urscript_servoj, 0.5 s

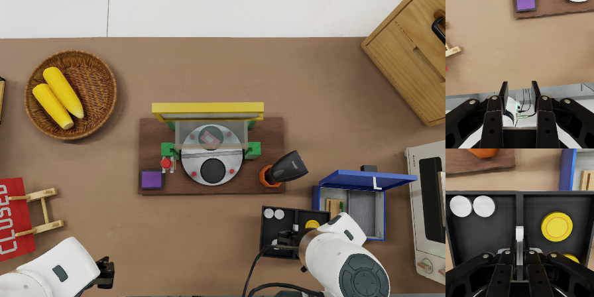R joints -32 -40 58 -144 38 116 9, 357 -168 113, 2 3 -100, -10 -99 -3, 9. L joints 8 -39 -22 -130 -14 94 0, 342 264 303, 0 0 -100, -11 -99 0, 35. Camera 484 11 870, 13 1 -99, -1 -100 -1
servoj([-0.5647, -0.6969, 1.0139, -2.5214, 0.6603, 2.0288, 0.1497]) # right
rq_move(228) # right
servoj([0.1431, -0.6819, -0.3763, -2.2697, -0.2486, 1.6326, -0.0014]) # left
rq_move(154) # left

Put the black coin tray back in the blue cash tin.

servoj([-0.5857, -0.7090, 0.8040, -2.5419, 0.5424, 1.9530, -0.0012]) # right
rq_move(254) # right
rq_move(153) # left
